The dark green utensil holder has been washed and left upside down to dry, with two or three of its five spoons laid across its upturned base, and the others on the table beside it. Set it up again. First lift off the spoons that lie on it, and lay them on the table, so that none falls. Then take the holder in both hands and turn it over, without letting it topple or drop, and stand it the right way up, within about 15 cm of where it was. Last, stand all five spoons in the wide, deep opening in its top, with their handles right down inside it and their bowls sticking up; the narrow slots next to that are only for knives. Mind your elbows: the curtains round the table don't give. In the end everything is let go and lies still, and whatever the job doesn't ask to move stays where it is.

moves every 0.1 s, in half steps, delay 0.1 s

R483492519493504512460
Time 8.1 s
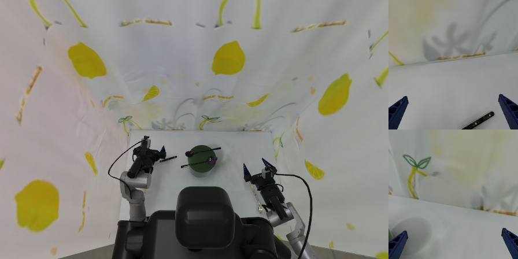C566 R580769324473527593596501528104e611723200 L447771348512558581599499486103e437767241

R468482538486510527460
R453472547484510531460
R451472547482510529460
R445472543482508529469
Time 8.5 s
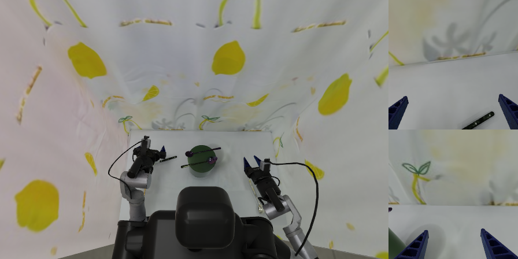C566 R573767332475534590595524517043e611729207 L447771348512558581599499486103e437767241

R438474542482506527485
R434478536480506525500
R430476534478506525500
R453482521487504517500
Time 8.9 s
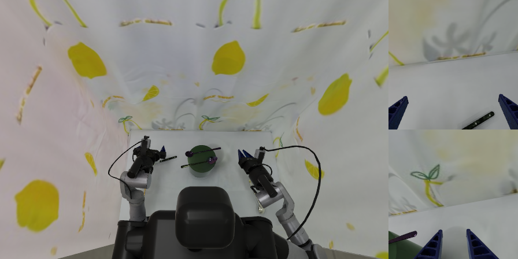C566 R560763340473544585589545506028e611738222 L447771348512558581599499486103e437767241

R455482517487504513500
R443486518477506519500
R451480517487502513500
R453484513485504511500
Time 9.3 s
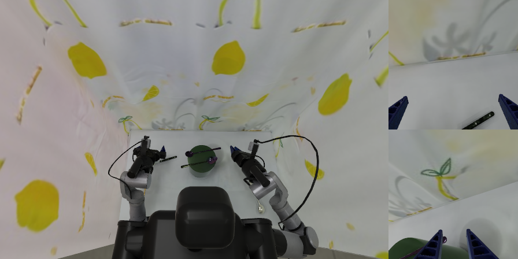C566 R551760343470550581584554498028e609743238 L447771348512558581599499486103e437767241

R440488510473508516500
R455484511485504511500
R456486507483504509500
R444490501471508512500
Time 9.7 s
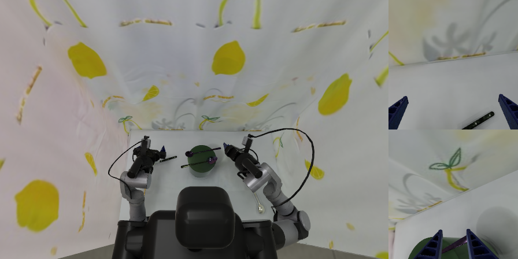C566 R542759343470561573579559483028e604744255 L447771348512558581599499486103e437767241

R432480502471510512500
R436484498469512510500
R439490490466512506500
R445494487468512504500e463452584
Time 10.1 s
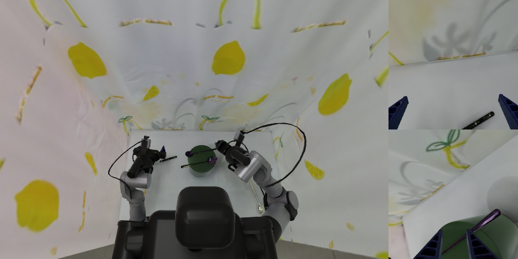C566 R529756342471575560571559462028e595740274 L447771348512558581599499486103e437767241

R451500483468514502500e472446572
R463504482468516498500
R463510478468518498500
R467514478470520498500e463462544
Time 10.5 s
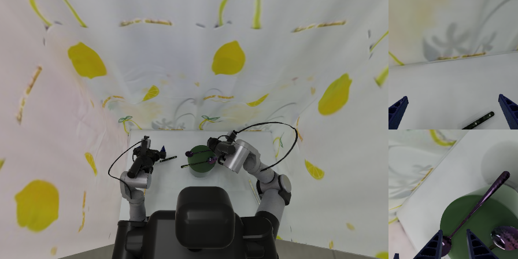C566 R520757338476587544565548440028e587732288 L447771348512558581599499486103e437767241

R472518476470520496500e474458538
R481520479472520494500
R483524477471522492500
R485524477471524492500e480458527
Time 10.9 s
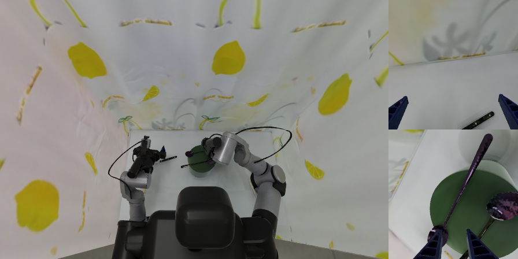C566 R515762333485595527555531422028e580726295 L447771348512558581599499486103e437767241

R491518481473524492500
R499514482477526491500
R497506478477528491500e485460519
R497498482481526491500e487456519
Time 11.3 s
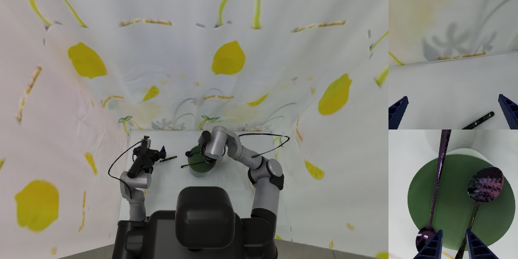C566 R513765327494599510539512409028e576719299 L447771348512558581599499486103e437767241

R502494494490518495500
R497490488490520495500
R493484478486530493500
R491488487492518495500e489468511
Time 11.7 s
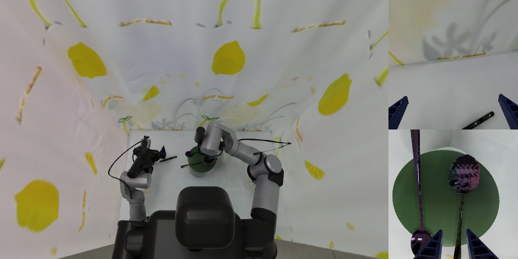C566 R513763324499600501522501403028e574714301 L447771348512558581599499486103e437767241

hold
hold
hold
hold
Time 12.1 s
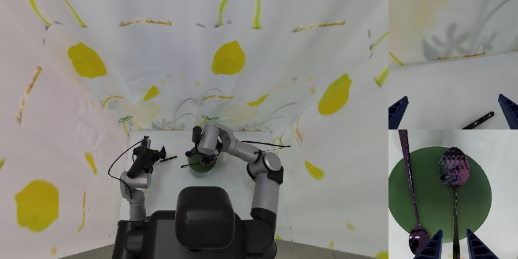C566 R512762324500600500521500402028e573711302 L447771348512558581599499486103e437767241

R500524500
R500544500
R502542494
R498532494e514484499
R496530494e514474501
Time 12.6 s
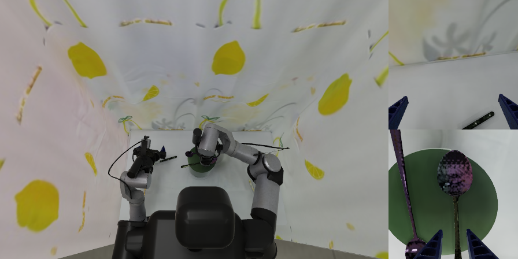C566 R512770323499600500520500402028e574713301 L447771348512558581599499486103e437767241

R504526500
R502522498
R500518498
R500516496e508478502
